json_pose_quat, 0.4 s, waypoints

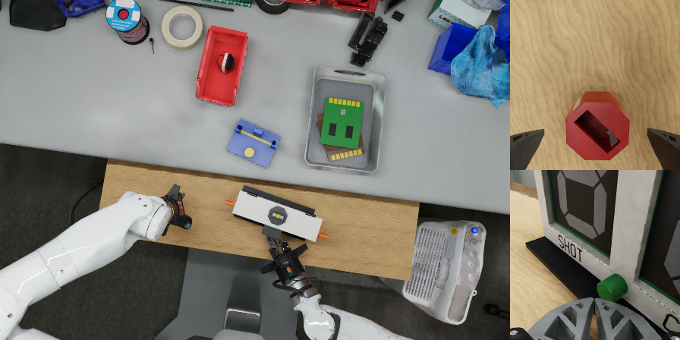R 305 -42 -116, 72 54 -43, 60 -80 0, 0. L 329 250 -79, 1 -1 -100, -96 28 -1, 67. Camera 419 25 1004, 6 1 -100, 15 -99 0
{"right": {"position": [0.305, -0.042, -0.116], "rotation": [0.170, -0.802, -0.267, -0.507], "gripper": 0.000}, "left": {"position": [0.329, 0.250, -0.079], "rotation": [0.002, -0.601, 0.799, -0.005], "gripper": 0.067}}

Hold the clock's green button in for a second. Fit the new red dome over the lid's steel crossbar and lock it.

{"right": {"position": [0.320, -0.043, -0.116], "rotation": [0.169, -0.801, -0.267, -0.509]}, "left": {"position": [0.327, 0.251, -0.106], "rotation": [-0.001, -0.600, 0.800, -0.002], "gripper": 0.063}}
